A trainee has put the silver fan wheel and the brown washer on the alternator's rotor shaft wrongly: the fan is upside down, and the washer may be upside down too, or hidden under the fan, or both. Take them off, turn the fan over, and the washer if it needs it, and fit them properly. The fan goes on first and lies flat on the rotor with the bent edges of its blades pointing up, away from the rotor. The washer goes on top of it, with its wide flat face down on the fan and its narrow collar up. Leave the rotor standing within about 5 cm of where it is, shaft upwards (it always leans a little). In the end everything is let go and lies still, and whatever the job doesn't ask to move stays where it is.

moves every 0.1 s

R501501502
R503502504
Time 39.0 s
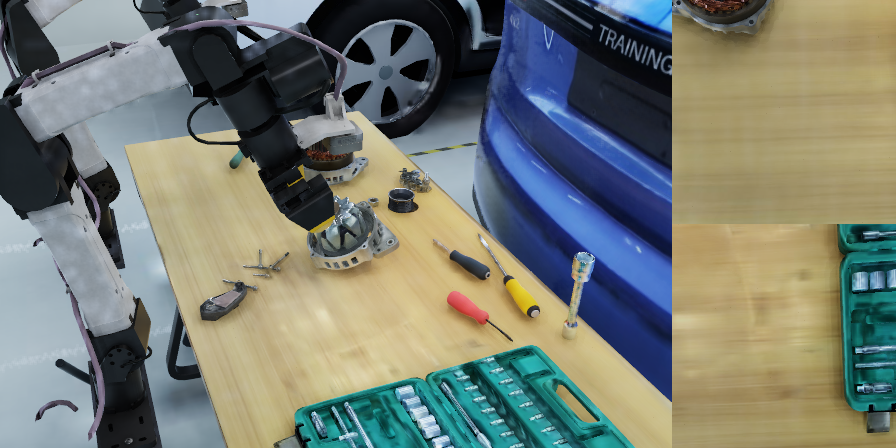C531 R492617449540590516532503405094 L447612579545588516534500406094

R510508515499498498500
R517513527498496496500
R515513524499498497500
R513514524499499498500
R513513528499500496500
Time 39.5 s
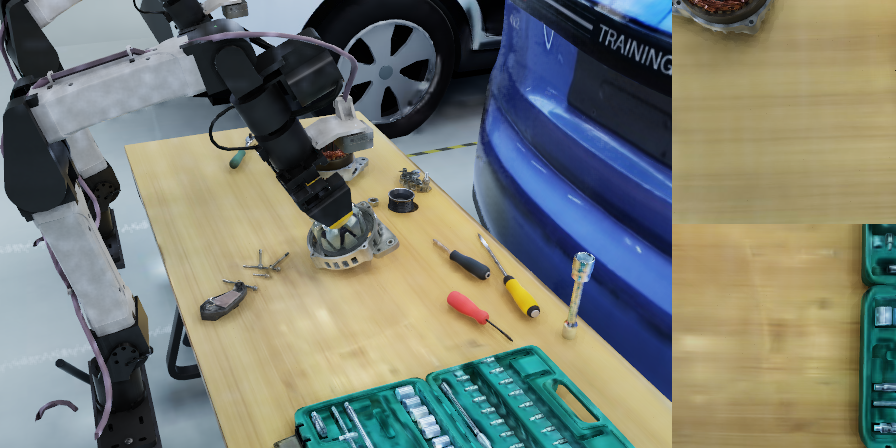C531 R498621459544588518539500408094 L447612579545588516534500406094

R515515535499499495500
R510513524
R508513524499501497500
R508513529500500496500
R507515537500499495500
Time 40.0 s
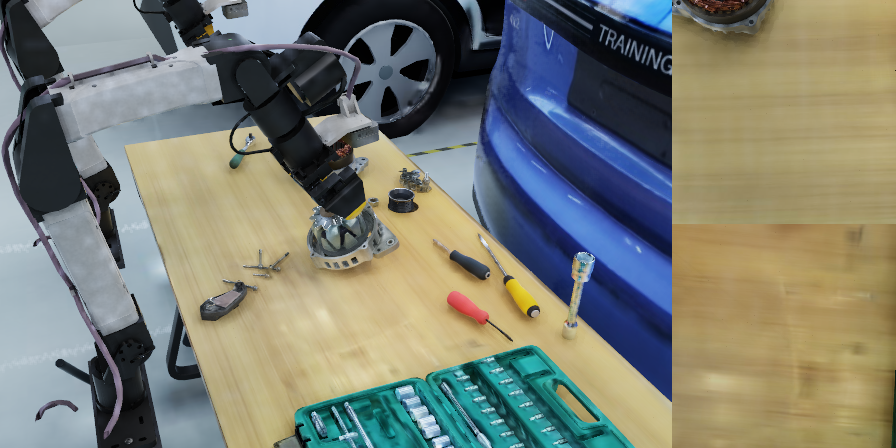C531 R502627473548585521545497411094 L447612579545588516534500406094

R505514527500501497500
R502513526500501497500
R501512530501501495500
R500514538501499495500
R500513527501501497500
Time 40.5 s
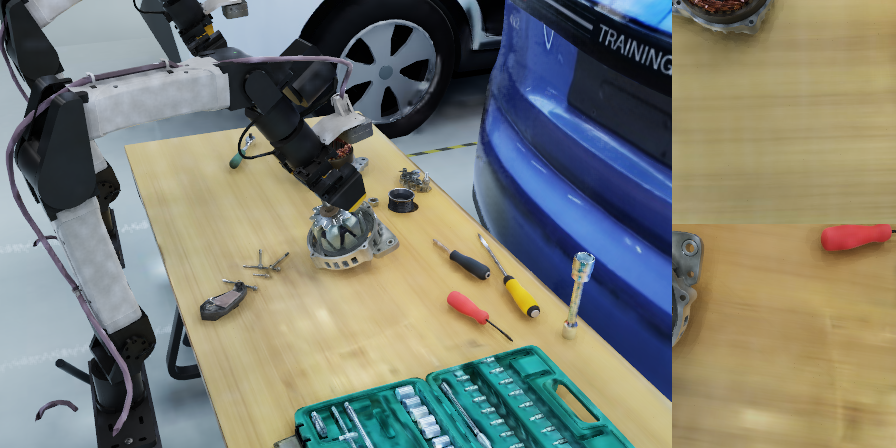C531 R502632487551582524549495413094 L447612579545588516534500406094

R498513525501501497500
R495512529502501495500
R491514537503500495500
R494513527502501497500
R492513524502501497500
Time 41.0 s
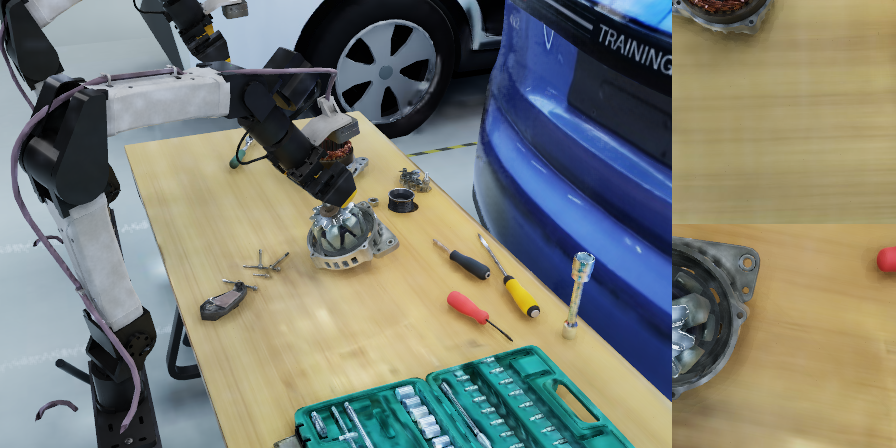C531 R499637499554579529553495415094 L447612579545588516534500406094

R490511527503501495500
R485513535504500495500
R489511525503501497500
R487512522503501497500
R486510523504501496500
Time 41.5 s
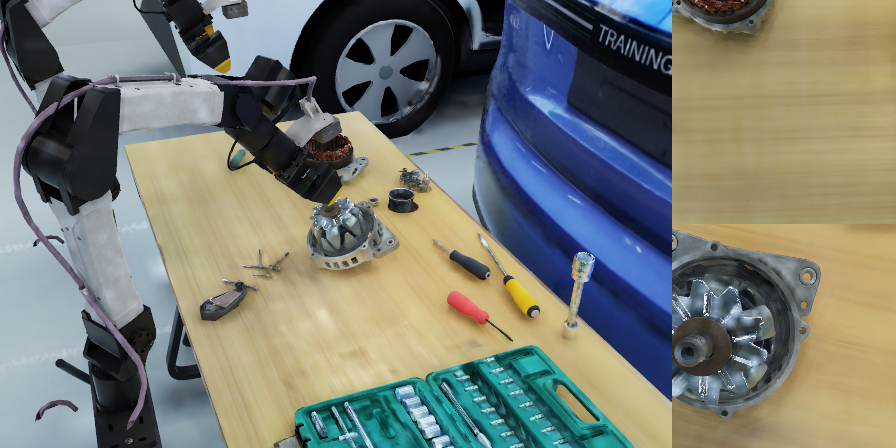C531 R493642512557574535556496417094 L447612579545588516534500406094

R483510525504500497500
R486510521504501498500
R492507513503503498500
R493506510503503498500
R494505510503502498500
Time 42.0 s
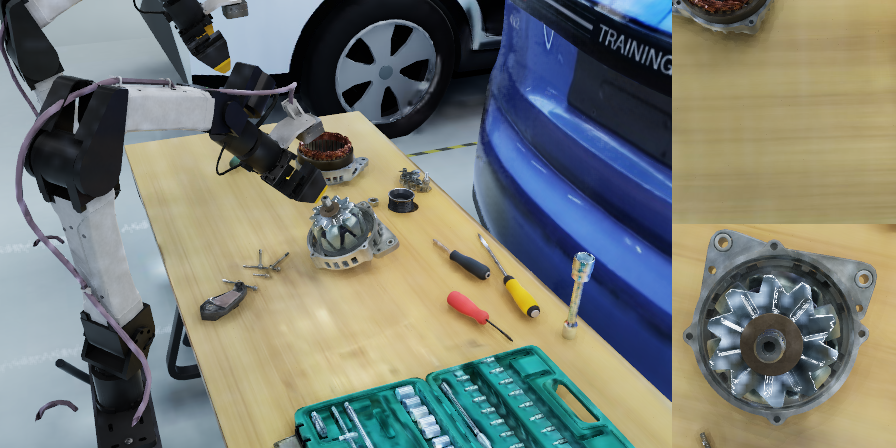C531 R487645519558571539558498419094 L447612579545588516534500406094

R494505510502502498500
R494504508
R495504508502502498500
R496503507502501498500
R496503507
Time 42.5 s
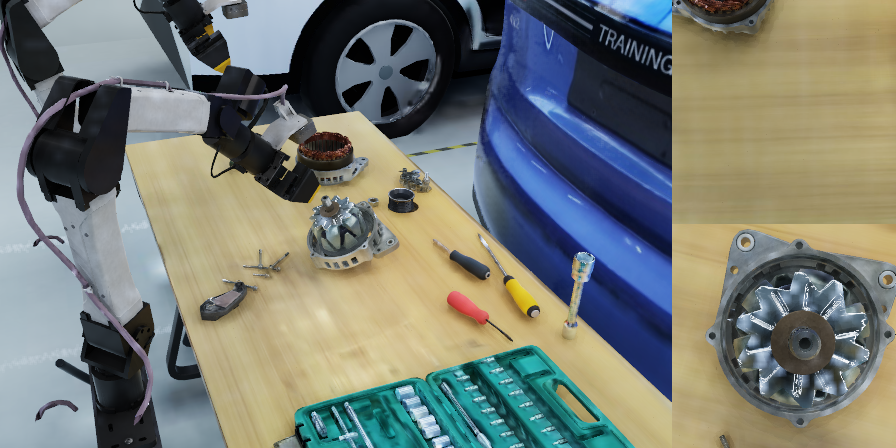C531 R485647523558570541559498419094 L447612579545588516534500406094

R497503506
R498502505502502499500
R499501504503502499500
R499500503502502499500
R499500502
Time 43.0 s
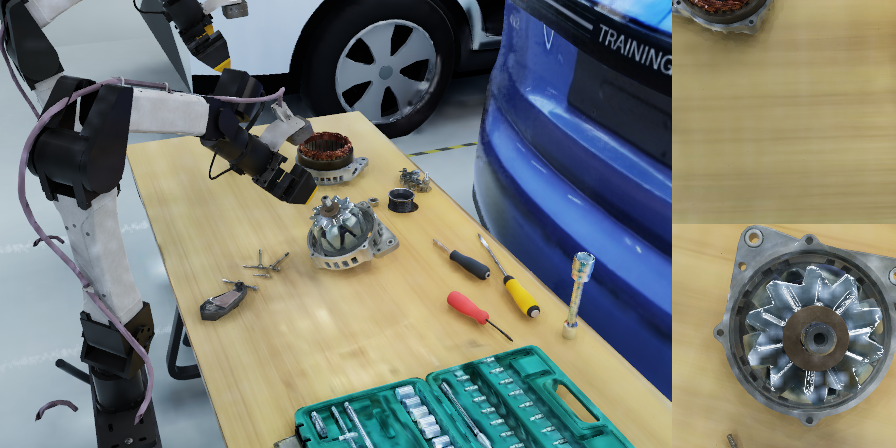C531 R484648524558570541559499419094 L447612579545588516534500406094

R500498502
R501498502
R501498502
R500498502
R500499502
R501498502
R501499502
R501499502
R501499502
R501499502
R500499502
R500499502
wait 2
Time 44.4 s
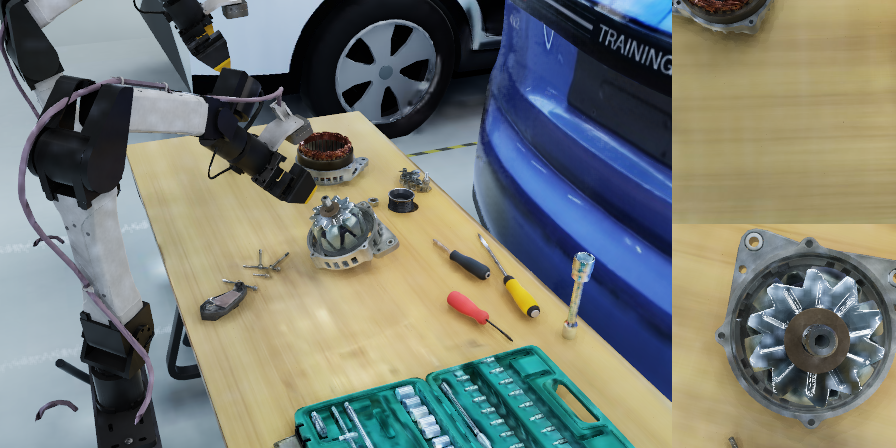C531 R484648524559569541558499419094 L447612579545588516534500406094

hold
R503501502
R505501503501500499500
R514506505502499498486
R520510505503498497486
R520514503501497498493
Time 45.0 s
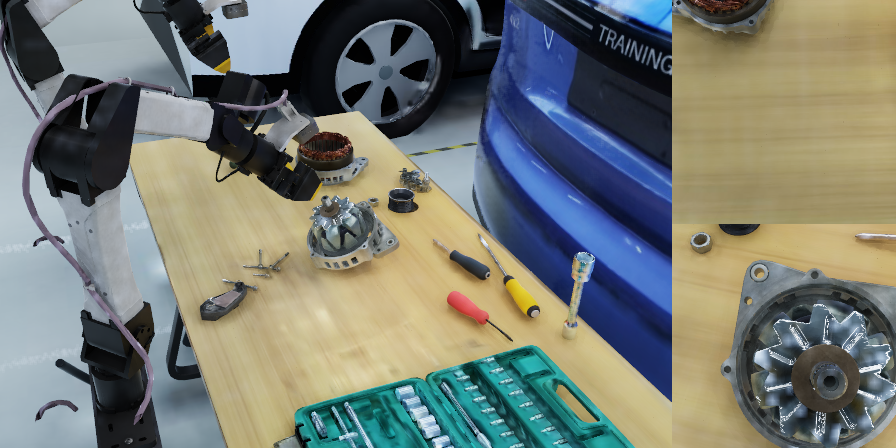C531 R488648527562564545557502418081 L447612579545588516534500406094

R516518500498497499500
R512515502498496500500
R510514502498497500500
R509512501498497500500
R507510500498497500500
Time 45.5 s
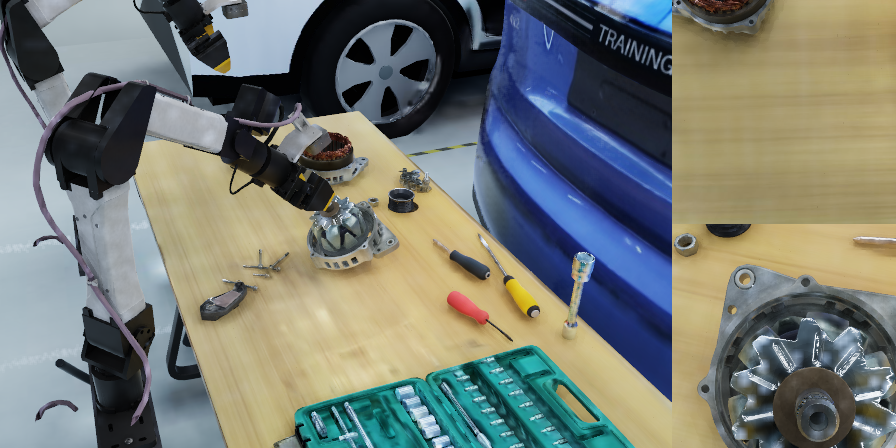C531 R492653528562564545558501419081 L447612579545588516534500406094

R506508499498497500500
R505508500498498501500
R505510500
R505510500
R505506500
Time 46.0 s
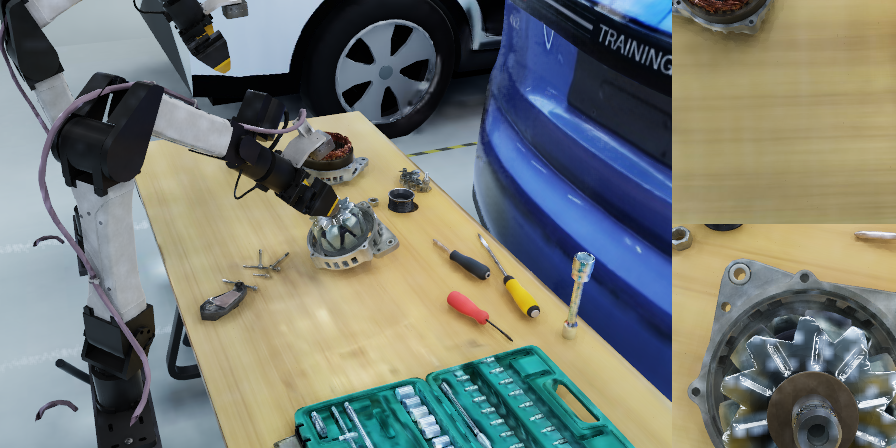C531 R494656529562564545558500419081 L447612579545588516534500406094

R504504499
R503503499
R503502499
R503502499
R502502499
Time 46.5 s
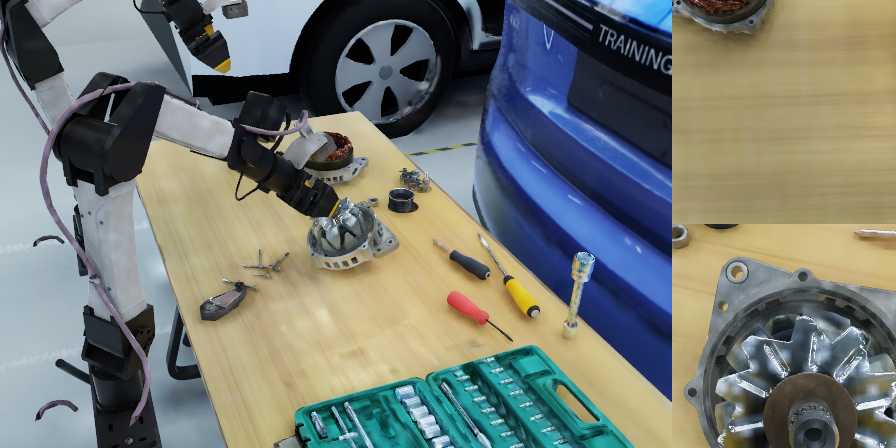C531 R494657529562565545558500419081 L447612579545588516534500406094

R502502499
hold
hold
R501501499
R501501499
hold
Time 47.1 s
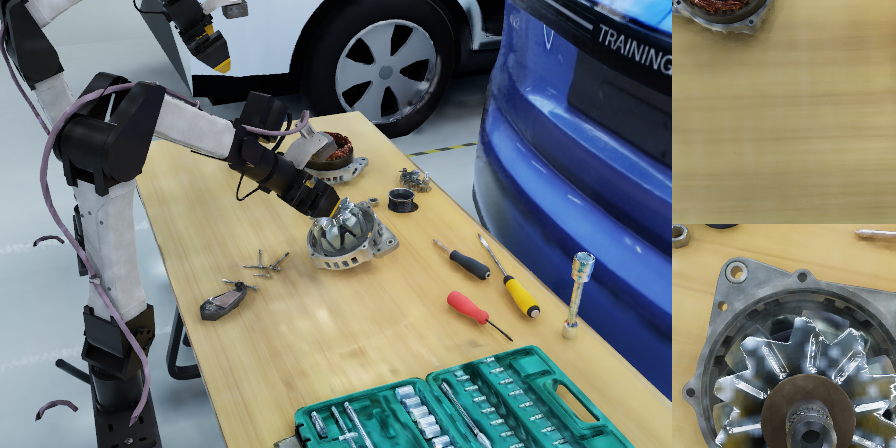C531 R494657529561565545559500419081 L447612579545588516534500406094

hold
hold
R501502499
R501502499
R503505499499500500471
R505508499498501501471
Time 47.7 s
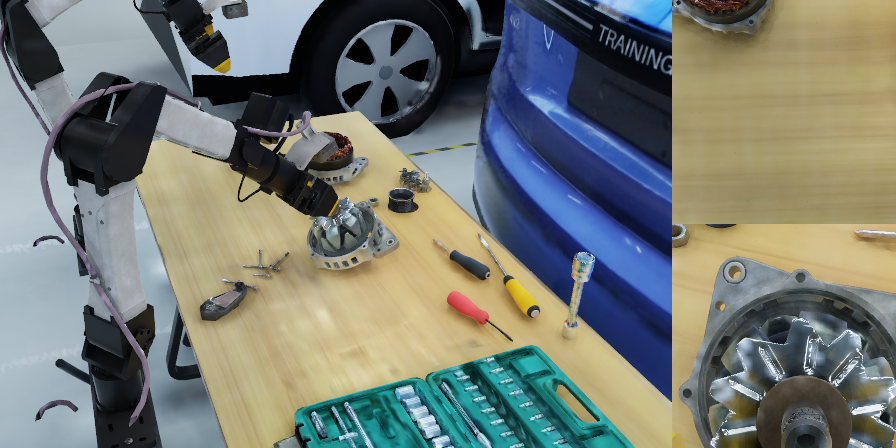C531 R495658528561565545559500420059 L447612579545588516534500406094

R506511499498501501487
R506509500
R506506501
R504503501
R503505501499501500500
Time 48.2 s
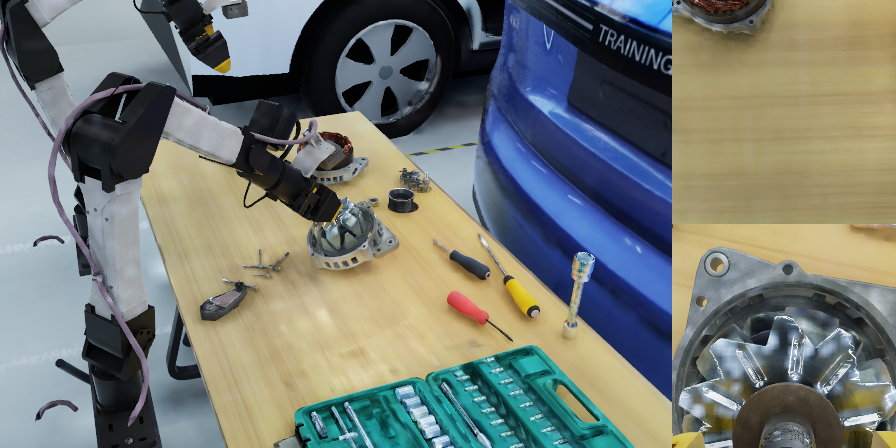C531 R497661528561566543559499419052 L447612579545588516534500406094

R503507501
R503505501
R503502501
R502500500
R502500500
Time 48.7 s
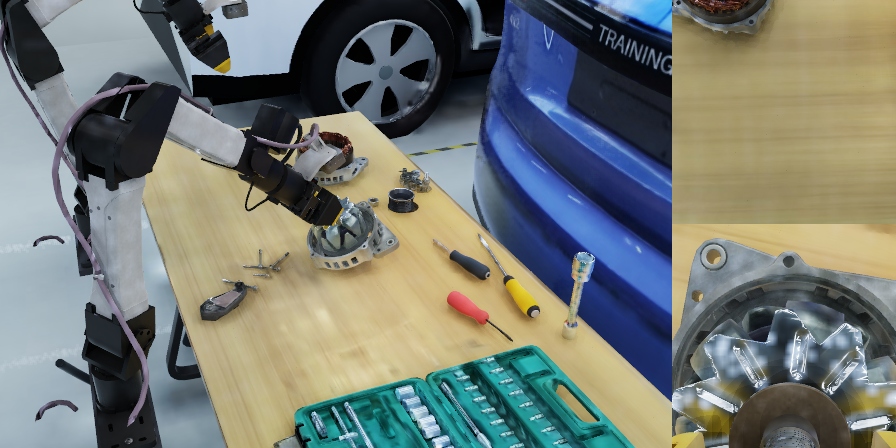C531 R498663529561567543559499419052 L447612579545588516534500406094

hold
hold
R502500499
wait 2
R501500499500501500464
R501500499500501500464
R501500499500501500481
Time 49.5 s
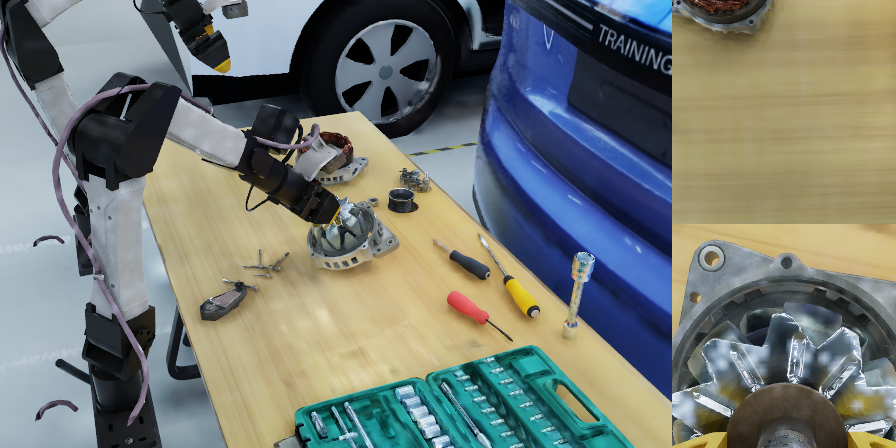C531 R498663528561567543558499419036 L447612579545588516534500406094

R501500500500501500481
R501500500500501500481
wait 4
R501499500
R500498500
R499491499501500499490
R497484498502500499490
R493473496503499498490
R489460493505499497490
R484449490506498496490
R482443487507498496490
R487453479505499497490
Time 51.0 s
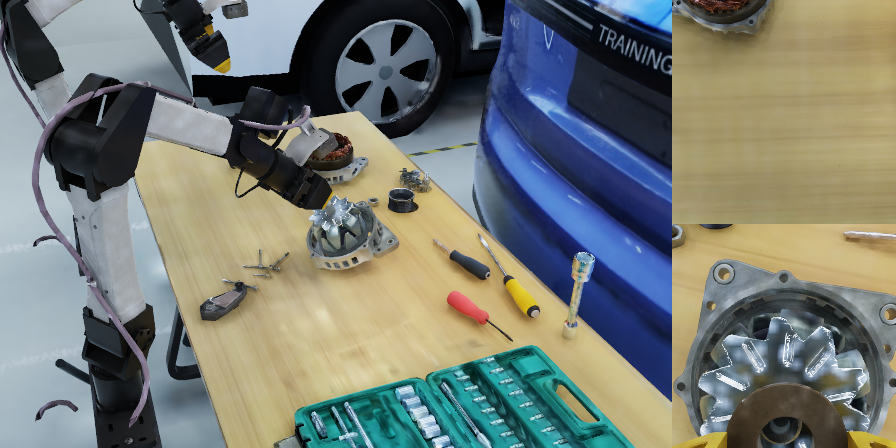C531 R494652525561565545559500420036 L447612579545588516534500406094

R492464474503500498490
R499485469499500502490
R504503464495501505490
R506513464494500507490
R502515465494499508490
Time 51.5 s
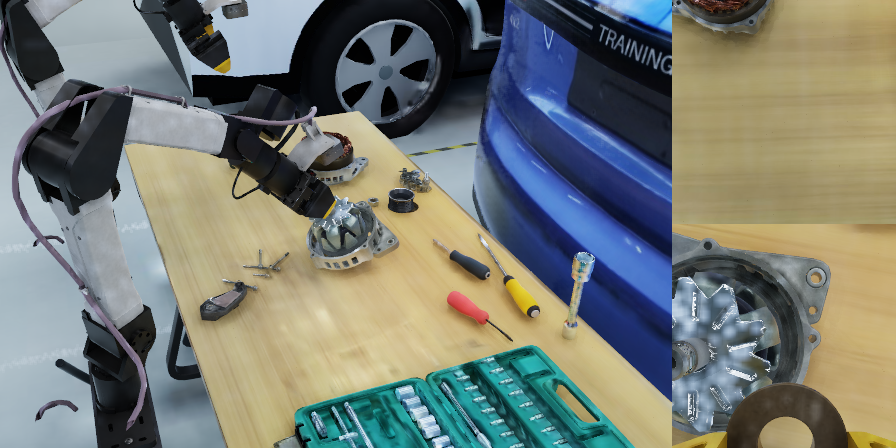C531 R496652511559572537555498416035 L447612579545588516534500406094

R500512466496498508490
R499511466496498509490
R497505477498497506490
R495507478499497506490
R493509474499498508490
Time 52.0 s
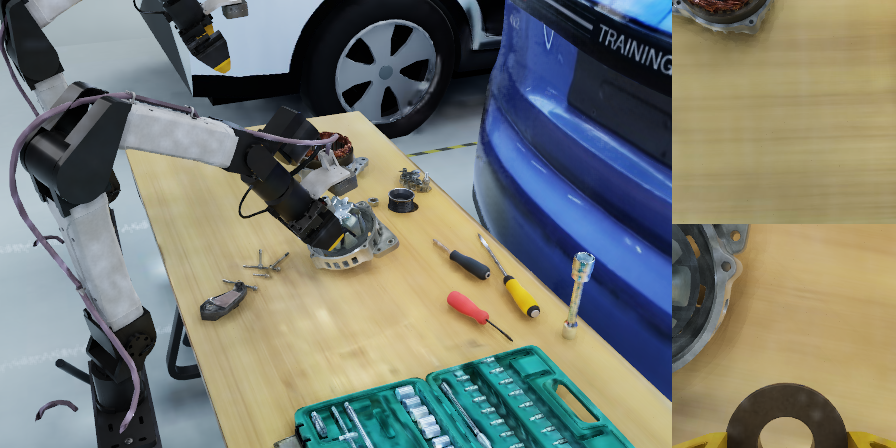C531 R498659499552580530552498415035 L447612579545588516534500406094

R493514466498499510490
R494507478499498506490
R494509482500497505490
R495514480500497505490
R496521473499498507490
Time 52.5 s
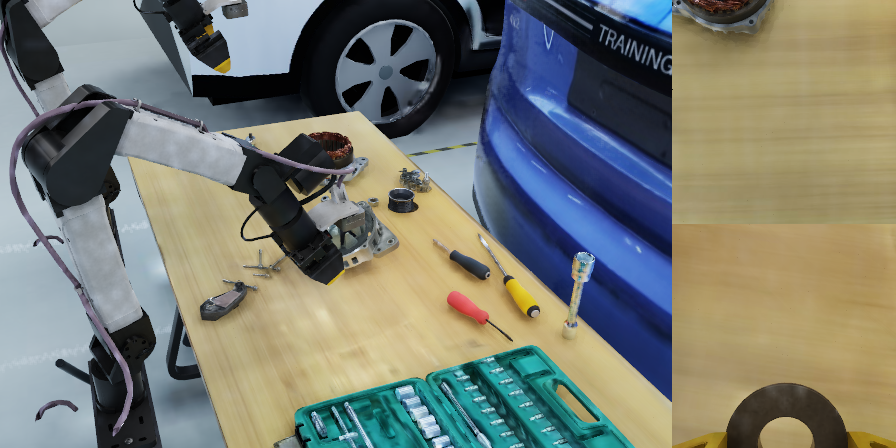C531 R497668484542588523548499412035 L447612579545588516534500406094

R497524476499498506490
R498524483499497504490
R497524488499496504490
R496520491500496504490
R496516495501496503490
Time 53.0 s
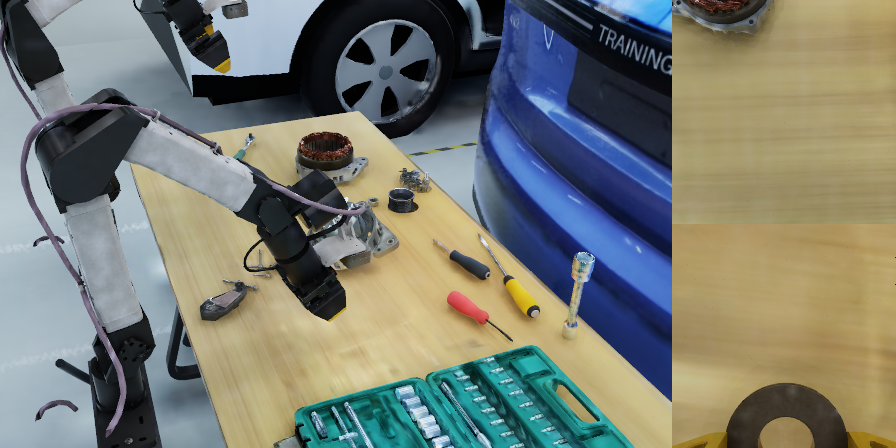C531 R498678476537591519547499412035 L447612579545588516534500406094

R496513499502496501490
R496512501501496501490
R495510501501497501490
R496509501502497501490
R496507501502498501490
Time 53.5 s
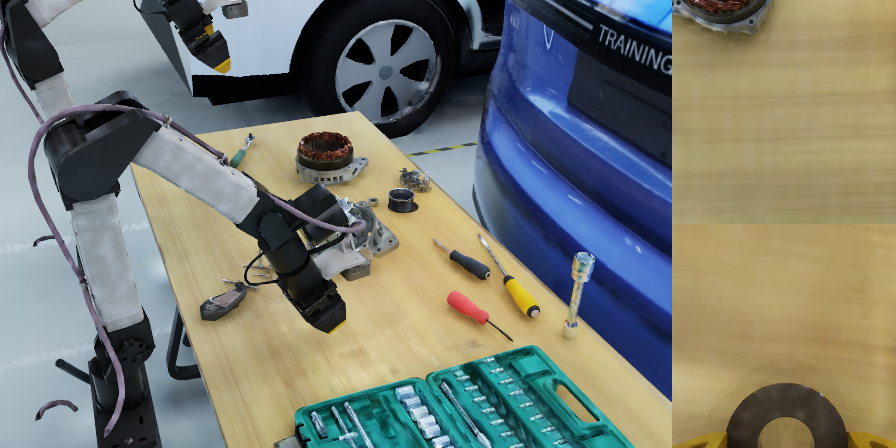C531 R498683475537591519548499412035 L447612579545588516534500406094

R497507502502498501490
R497507503502497501490
R497506503502497501490
R496504503502498501490
R496501503
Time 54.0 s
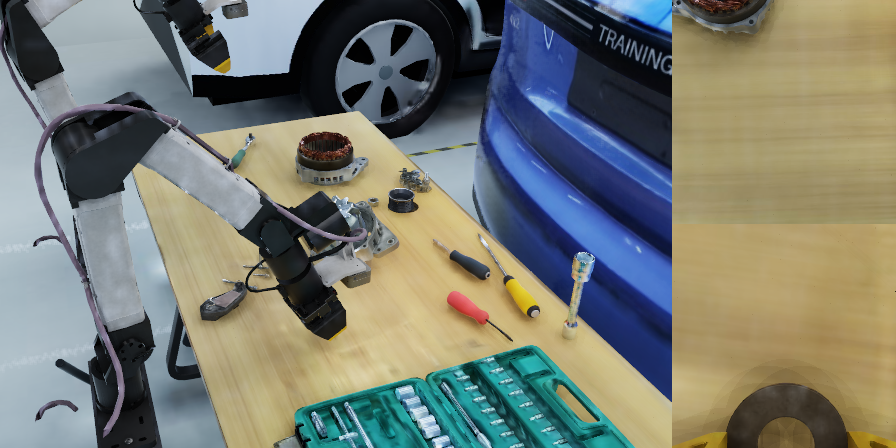C531 R498686475536591519548499412035 L447612579545588516534500406094

R496499503
R497499503
R497499503502498500490
R497499503
R497499503502498500490
R497499503502498500490
R497499503
R497498504
R497498503502498500490
R497498503
R498498503
R498498503
R498497504
R498497503
R498497503
R498497503
R498497503
R498497503
R499497503
R500497503
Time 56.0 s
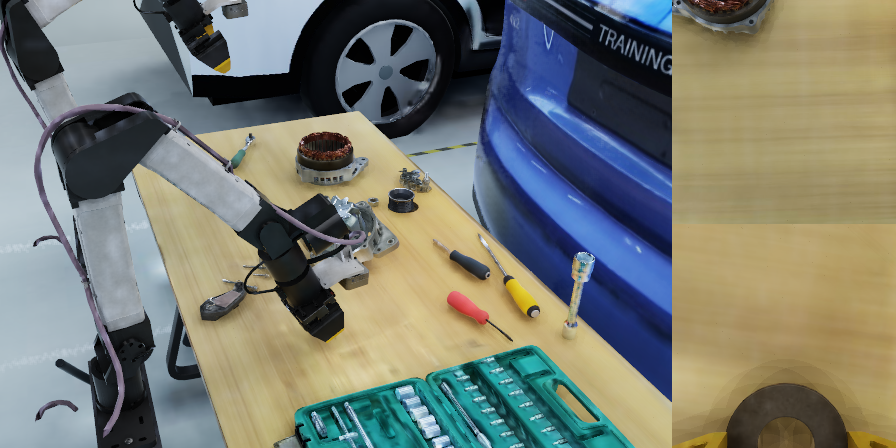C531 R497686475535592520549501413035 L447612579545588516534500406094

R501496502
R501496502
R501496502
R501497502
R501497502
R501499501
R500501501
R500503501
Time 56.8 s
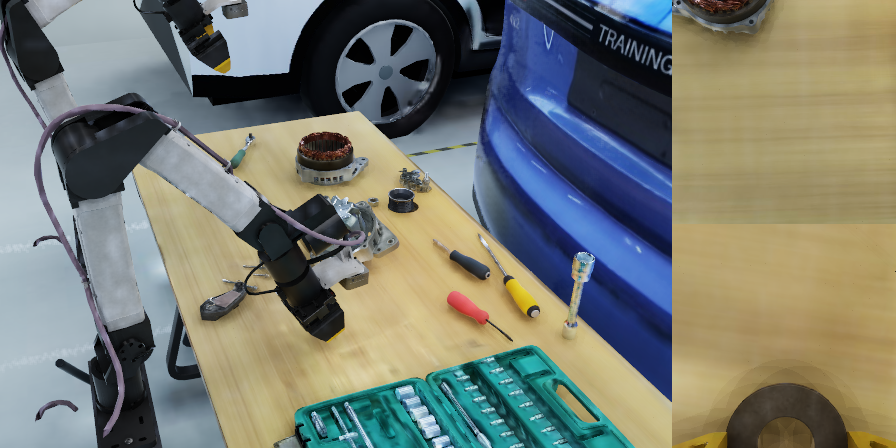C531 R497686475536591521549501413035 L447612579545588516534500406094

R500504501
R500504501
R499504500
R498504500
R498504500
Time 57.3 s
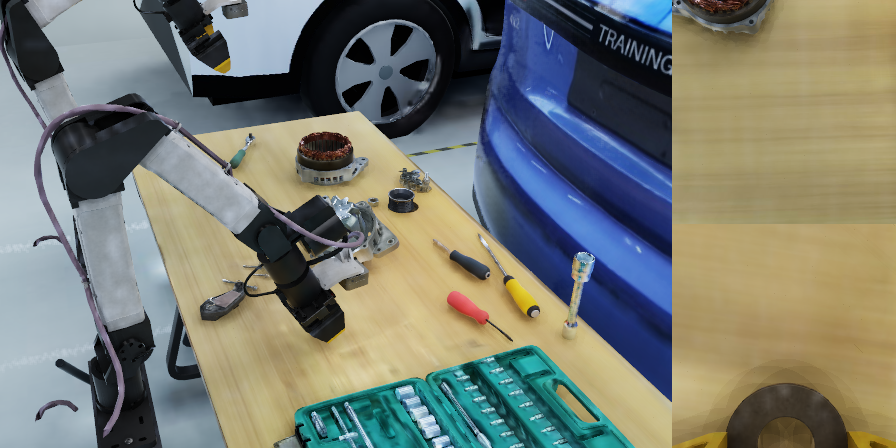C531 R497687475536591521549501413035 L447612579545588516534500406094

R499503500499499501523
R499503500500499501523
R499503501500499501517
R499503500
R500503500
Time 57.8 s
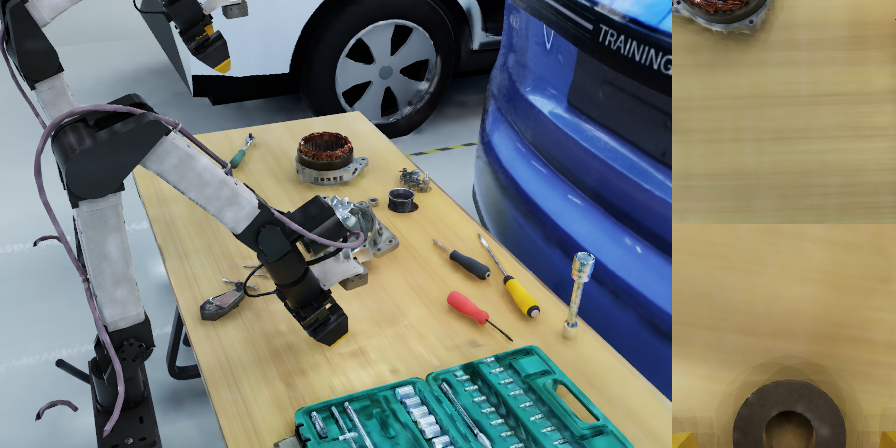C531 R497687475536591522550501413057 L447612579545588516534500406094

R500503500
R500503500
R500503500
R500502500
R500500500
R500490500
R500482500
R503462501
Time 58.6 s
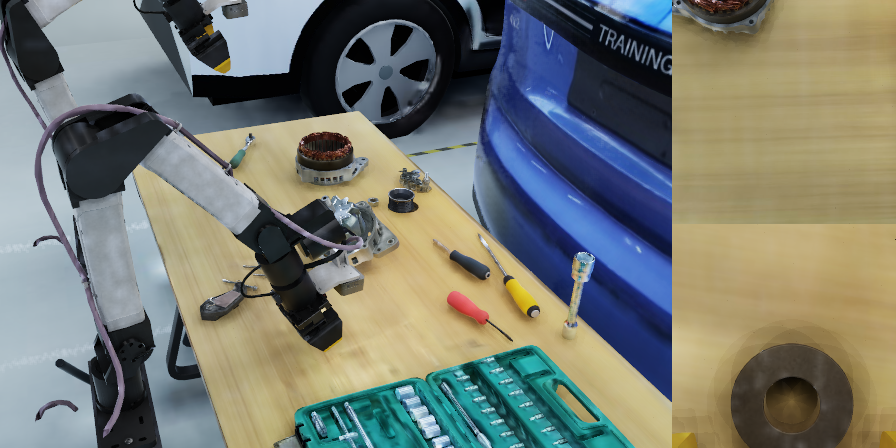C531 R493688474530593519550501413057 L447612579545588516534500406094

R511440505502500495500
R516422508504500493500
R515417508504501492500
R513421511504501492500
R512426514504501491500
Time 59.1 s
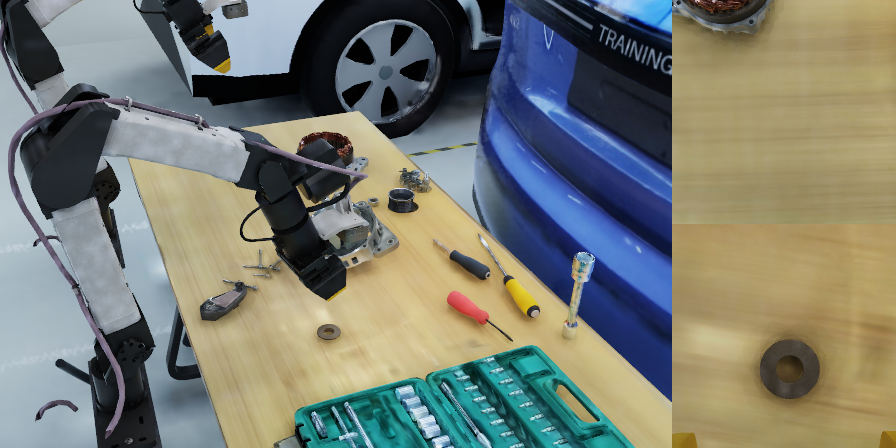C531 R495665475531593520550501414057 L447612579545588516534500406094

R512444525504502489536
R510460536505504487536
R507473536504505488517
R507479536505508488500
R508481538507509487500
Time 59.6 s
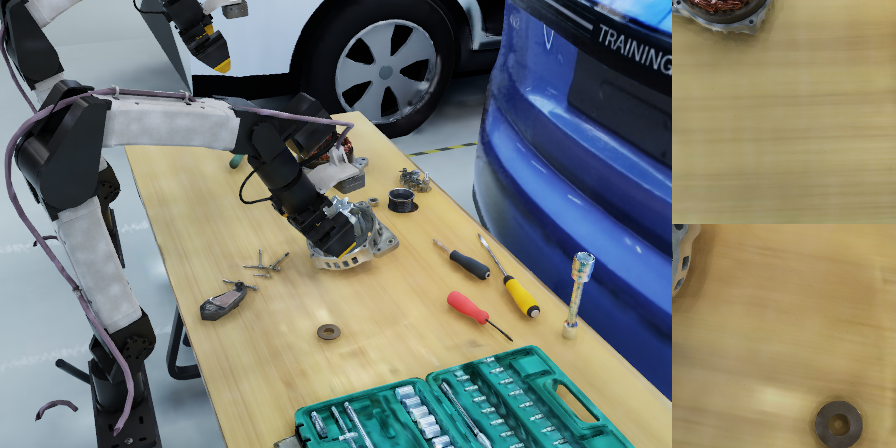C531 R498652490544586526552500415093 L447612579545588516534500406094

R506484541507509487500
R505487527505509491500
R501489526506509492500
R499485531509509491500
R494485539511508490500
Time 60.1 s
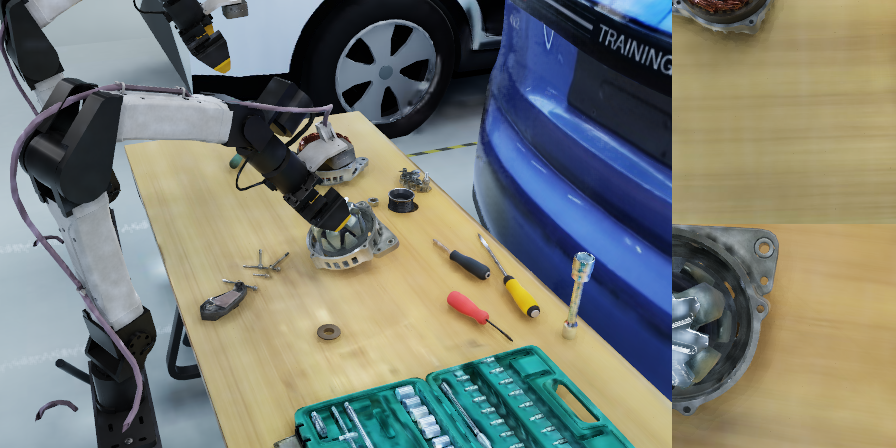C531 R497648505555576533549502413093 L447612579545588516534500406094

R496490526507508494500
R494493524508509495500
R492490528510509493500
R487488535512508492500
R489501531509508495500
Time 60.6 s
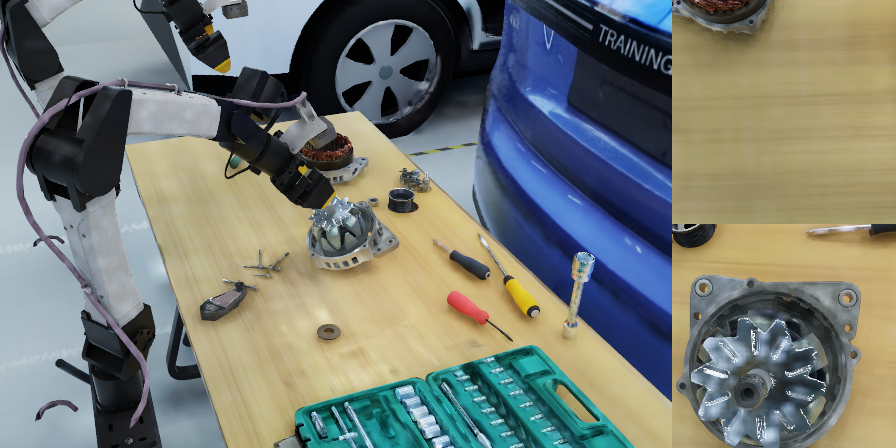C531 R492645520563566541547509412093 L447612579545588516534500406094

R495512526507510497500
R500513514503509499500
R504517506500508500500
R508516502499507500500
R509517503499506500500
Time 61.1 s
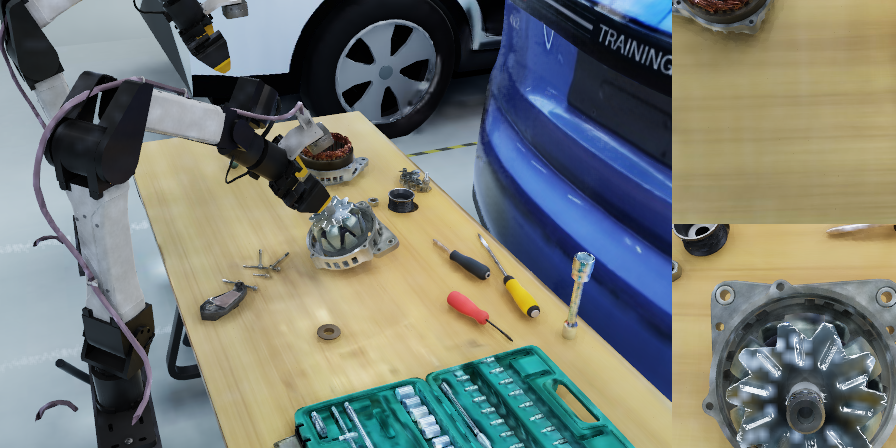C531 R492651527565565540543512410093 L447612579545588516534500406094

R508516501499505500500
R508512500499505499500
R507511499499505499500
R507511498498505500500
R507511497498505500500
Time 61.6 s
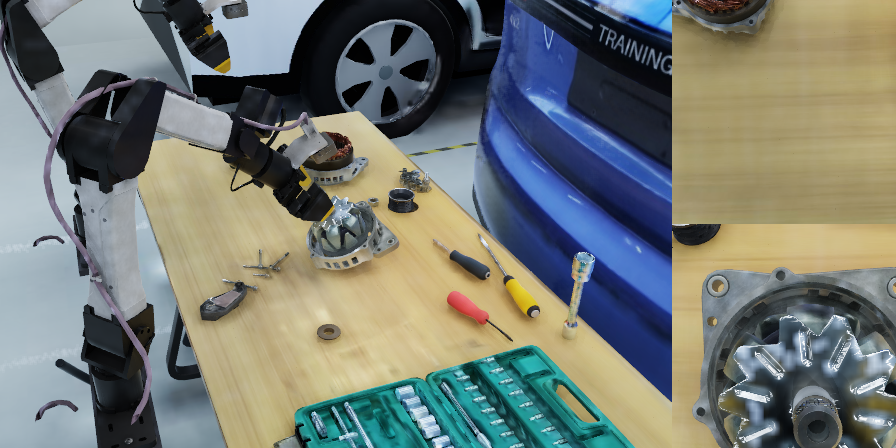C531 R493656529565566538542511410093 L447612579545588516534500406094

R508509497499505499500
R507505497500505499500
R507504497500505499500
R507505496499505499500
R506505496499505499500
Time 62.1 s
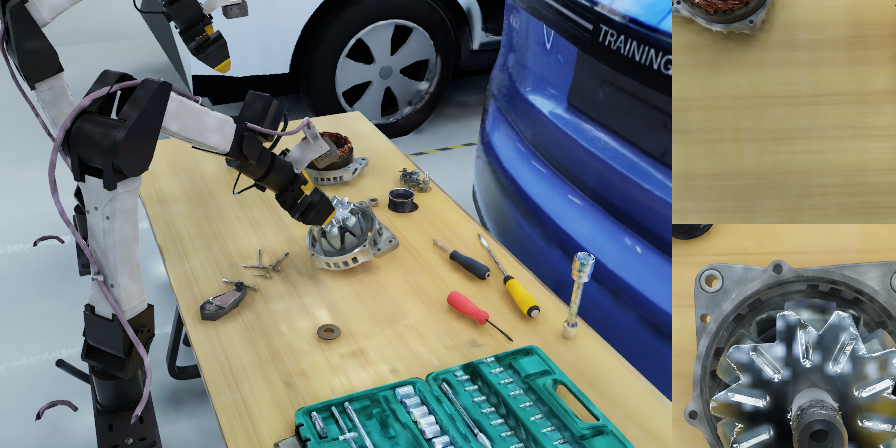C531 R494659529565567537541510409093 L447612579545588516534500406094

R506502496500505499500
R506500496500504499500
R505500496500504499500
R505500496500504499500
R504500497500504499500
R505500497500504499500
R505500497500504499500
R505500497500504499500
R504500497500504499500
R505500497500504499500
R504499497500504499500
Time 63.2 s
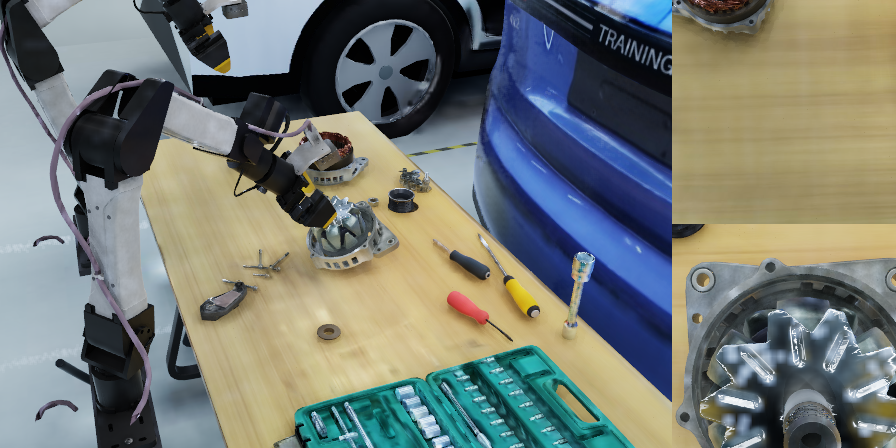C531 R495660529565567536540509409093 L447612579545588516534500406094

R504499498500503499500
R504498498501503499500
R503499498
R503499498
R503499498
R503499497
R503499497
R503499497
R503499498
R503499497
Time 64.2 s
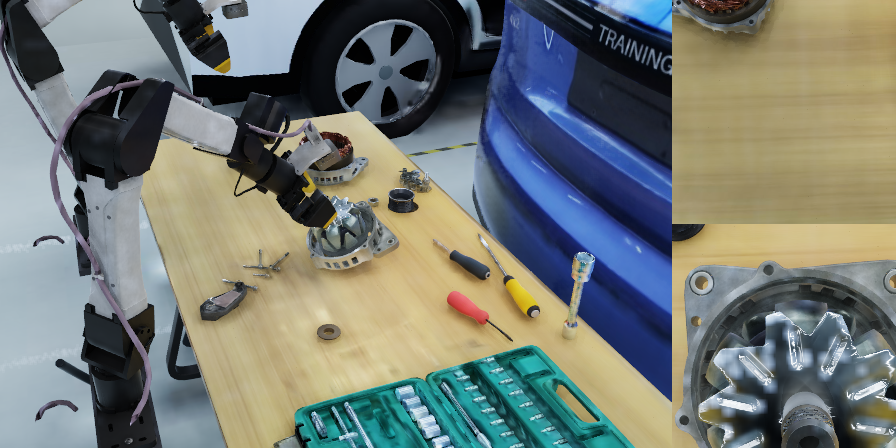C531 R495660529566566536540510409093 L447612579545588516534500406094

R503499498
R503499498
R502500498
R502499498
R502500498
R503501498
R505504498
R506508498499503500500
R506512498498503500500
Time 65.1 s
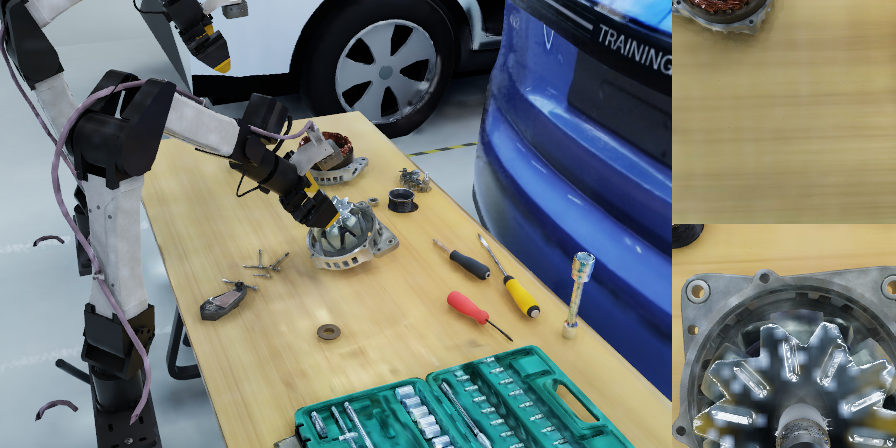C531 R496660529567566536539510408093 L447612579545588516534500406094

R505512499498503500500
R506510499
R505506498
R505506498
R504508498
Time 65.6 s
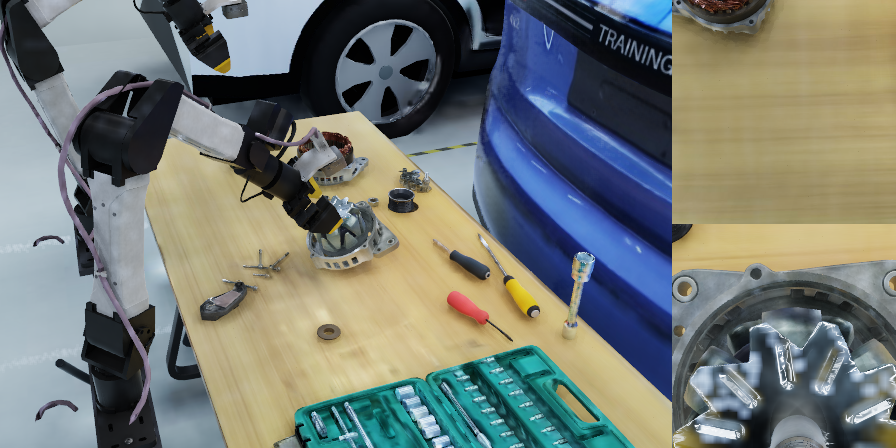C531 R498663529567566534538510408093 L447612579545588516534500406094

R503508498
R502508497498502501500
R502506497
R502504498
R502502498
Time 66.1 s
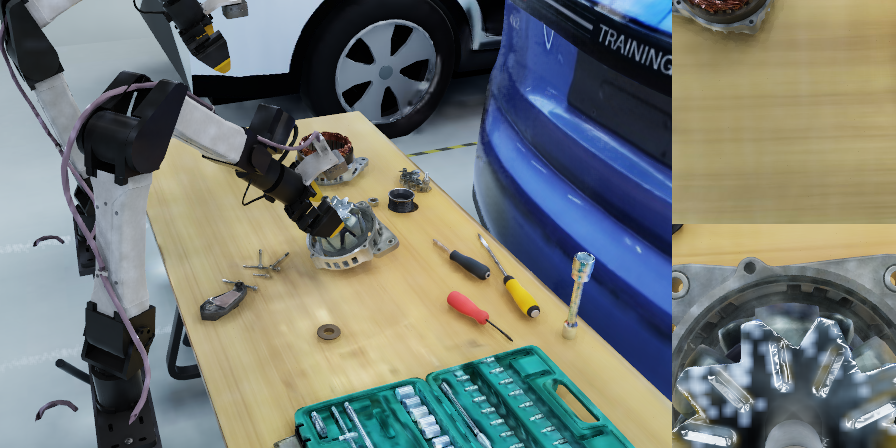C531 R498665529567567533537509408093 L447612579545588516534500406094

R501501498
R501501498
R501501498
R501501498
R501501498
R501501498
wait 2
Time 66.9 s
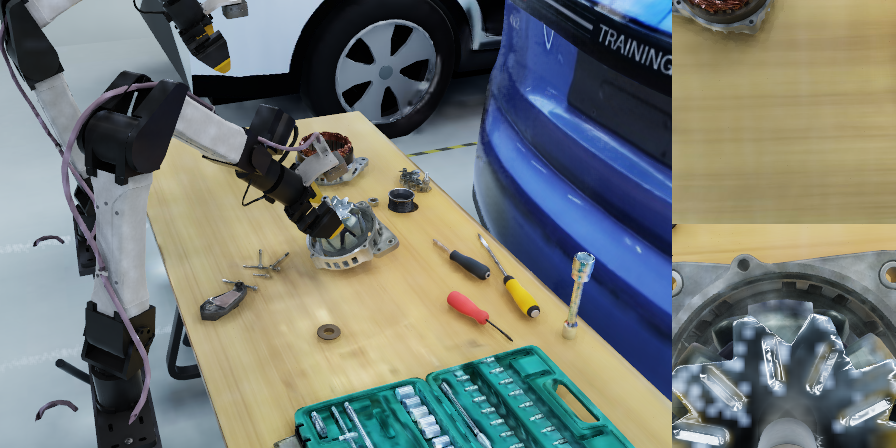C531 R498665529567567532536509407093 L447612579545588516534500406094

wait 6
R500498501
R501498501
R501498501
R501498502
R500498502
R500498502
R500497502
R500497502
R500497502
R500497502
R500497502
R500497502
R500497502
R500497502
R500497502
R500497502
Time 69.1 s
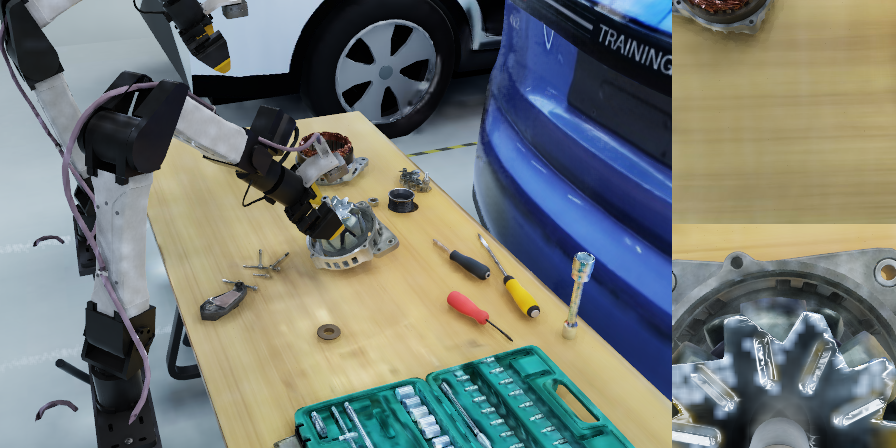C531 R499666528567567532536508407093 L447612579545588516534500406094

R500498502
R499499501
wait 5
R499499500
hold
hold
hold
hold
R500499500500500500472
R500499500500500500472
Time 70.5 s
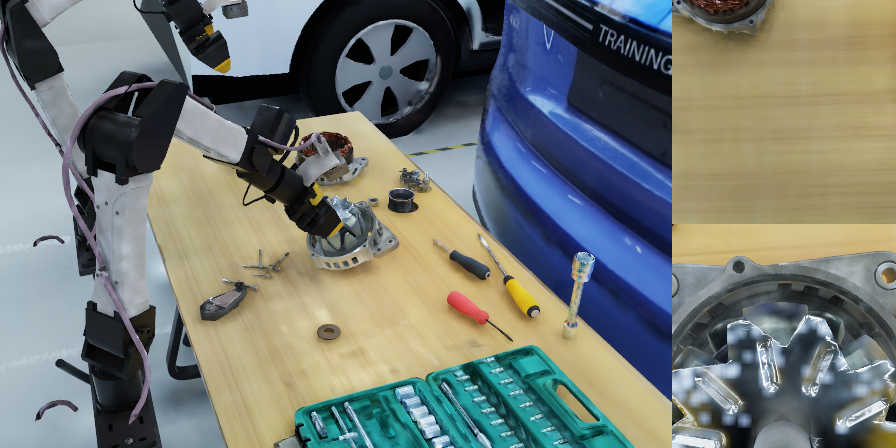C531 R499665529567567532535509407078 L447612579545588516534500406094

R500499500500500500486
R500499500500500499489
R500499500500500499489
R500499500500500500489
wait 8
L501500499
R500498500 L503501499498500499500
R498491500501500499490 L510503495493498497500
R497484499502499498490 L518505491488497495500
R493473496504499497490 L528508486482495493500
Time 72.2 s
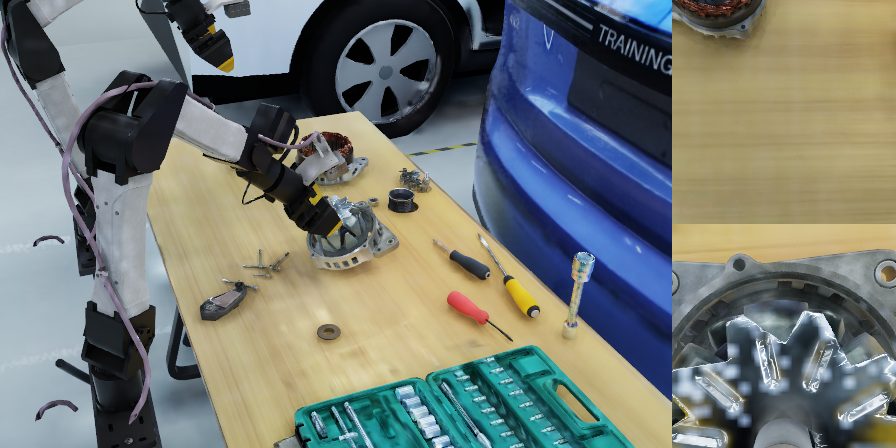C531 R498665529567568531535508407077 L448612578547587514535496406094

R489461494505498496490 L533510481477494491500
R485453491506498496490 L534511476473494492500
R483453489506497496490 L533510473471494493500
R488466492505498497490 L524507478477496495500
R489472495507498498490 L523507477477496496500
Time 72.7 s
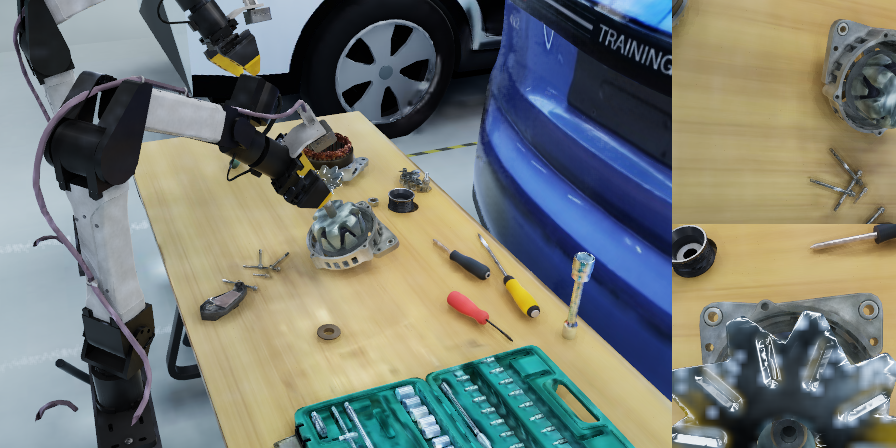C531 R494649526569562537538513408077 L460616573555584495540469414094

R488476495507497500490 L525506475475496495500
R491481501513497502490 L529507472472496496500
R495485509520496504490 L528509470469496498500
R499496514523496507490 L526507469468497499500
R500507512522495509490 L524506468467497500500
